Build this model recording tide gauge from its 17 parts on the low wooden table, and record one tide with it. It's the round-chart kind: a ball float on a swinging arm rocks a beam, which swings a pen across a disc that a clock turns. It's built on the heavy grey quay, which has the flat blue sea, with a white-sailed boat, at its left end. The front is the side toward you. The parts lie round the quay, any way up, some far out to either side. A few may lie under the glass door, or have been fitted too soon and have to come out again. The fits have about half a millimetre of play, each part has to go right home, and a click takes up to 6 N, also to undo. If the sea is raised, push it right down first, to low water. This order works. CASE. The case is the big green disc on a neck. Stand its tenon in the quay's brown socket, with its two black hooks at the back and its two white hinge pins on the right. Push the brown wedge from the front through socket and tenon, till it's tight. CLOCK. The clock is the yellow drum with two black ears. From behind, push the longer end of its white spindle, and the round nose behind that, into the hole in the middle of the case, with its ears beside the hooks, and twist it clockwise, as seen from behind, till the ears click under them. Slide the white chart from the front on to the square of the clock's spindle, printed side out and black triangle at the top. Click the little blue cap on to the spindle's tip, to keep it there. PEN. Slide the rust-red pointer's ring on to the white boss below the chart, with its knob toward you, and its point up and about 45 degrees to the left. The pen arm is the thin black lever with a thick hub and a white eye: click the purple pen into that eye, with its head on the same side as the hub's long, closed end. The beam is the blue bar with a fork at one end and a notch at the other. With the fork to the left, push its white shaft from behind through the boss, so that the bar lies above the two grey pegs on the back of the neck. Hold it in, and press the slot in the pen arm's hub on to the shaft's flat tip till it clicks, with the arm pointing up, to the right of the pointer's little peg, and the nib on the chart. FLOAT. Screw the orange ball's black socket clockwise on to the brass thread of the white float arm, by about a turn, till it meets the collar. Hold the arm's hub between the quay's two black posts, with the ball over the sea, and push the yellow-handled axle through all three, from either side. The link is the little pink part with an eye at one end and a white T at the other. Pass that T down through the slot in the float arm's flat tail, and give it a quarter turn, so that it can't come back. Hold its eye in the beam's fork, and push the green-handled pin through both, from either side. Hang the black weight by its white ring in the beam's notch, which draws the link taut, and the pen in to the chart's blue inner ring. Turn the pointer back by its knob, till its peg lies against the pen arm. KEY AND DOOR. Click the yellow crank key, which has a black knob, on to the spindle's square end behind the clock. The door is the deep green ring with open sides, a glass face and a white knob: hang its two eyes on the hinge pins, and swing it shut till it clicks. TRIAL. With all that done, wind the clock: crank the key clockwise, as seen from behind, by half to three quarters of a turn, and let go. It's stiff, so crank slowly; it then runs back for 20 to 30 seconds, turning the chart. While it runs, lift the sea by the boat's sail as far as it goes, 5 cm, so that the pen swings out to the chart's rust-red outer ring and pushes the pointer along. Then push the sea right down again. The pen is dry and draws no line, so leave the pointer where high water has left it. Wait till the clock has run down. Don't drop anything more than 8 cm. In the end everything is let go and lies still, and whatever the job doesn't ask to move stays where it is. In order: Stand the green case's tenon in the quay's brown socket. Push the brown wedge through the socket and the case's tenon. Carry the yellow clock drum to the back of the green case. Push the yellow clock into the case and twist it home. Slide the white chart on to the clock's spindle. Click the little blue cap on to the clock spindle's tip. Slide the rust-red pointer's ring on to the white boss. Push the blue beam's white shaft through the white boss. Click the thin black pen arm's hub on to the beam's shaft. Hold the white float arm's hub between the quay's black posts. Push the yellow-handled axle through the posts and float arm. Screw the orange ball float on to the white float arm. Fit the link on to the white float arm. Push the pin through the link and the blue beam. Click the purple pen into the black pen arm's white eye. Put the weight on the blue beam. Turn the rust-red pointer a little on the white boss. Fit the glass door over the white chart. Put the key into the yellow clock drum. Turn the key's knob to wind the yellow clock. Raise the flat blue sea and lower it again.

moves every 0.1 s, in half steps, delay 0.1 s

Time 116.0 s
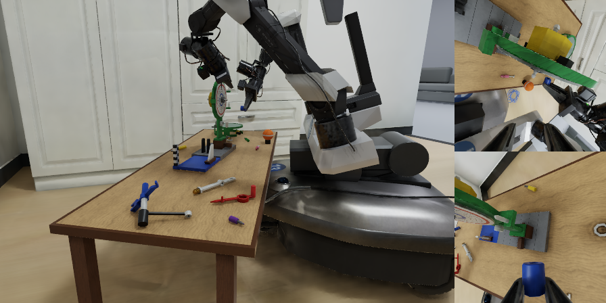C514 R518532561463580452510555583020 L504505523547563562482438576030

R484476442488502504490 L507508503498512510500
R480476436487508499490 L507508503497516514500
R477472424485508500490 L509508506496518516500
R488482444488502502490 L507506505498512510500
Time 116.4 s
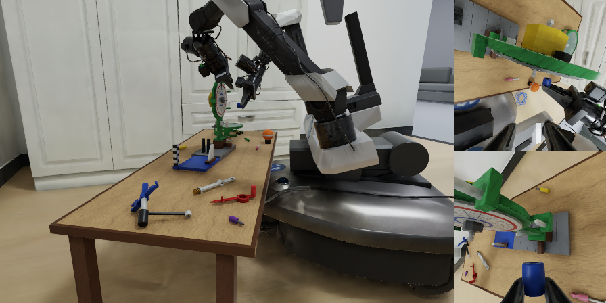C514 R515527550459575449516561577020 L505505524546568557495438578030

R490486449490502503490 L507508505499512508500
R487486452491506501490 L506506502498514510500
R485484451491504501490 L507506505498514510500
R487486458493502501490 L507508503497510507500
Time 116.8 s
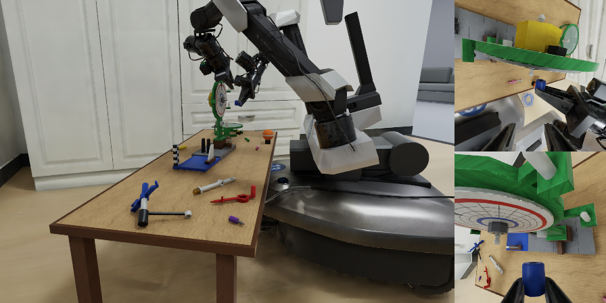C514 R512524541457572445519567572020 L506506524545572553507438578030

R488490465494502500490 L506508502497508507500
R494494478 L504506501499506504500
R491494486497502501490 L504502501
R487496488 L502504501
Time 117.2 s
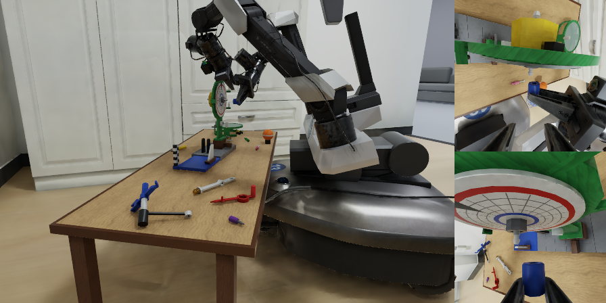C514 R510523536456570444521569569020 L506506525545574550513439578030

R486494488497502501490
R487496490497502501490
R487496490497504501490
R487496490
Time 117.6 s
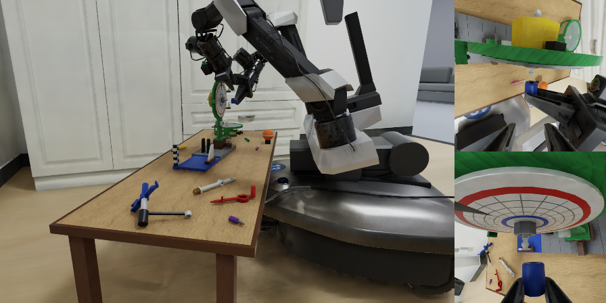C514 R508522533455569443522570568020 L507507525545574550513439578030

R490496494
R494498498
hold
hold
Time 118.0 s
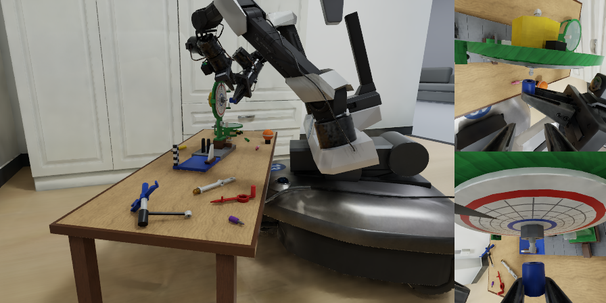C514 R507521532454568443522571567020 L507507525545574550513439578030

R497500503
R497498503
R499500504
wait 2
R496498505499500497490
R490498509
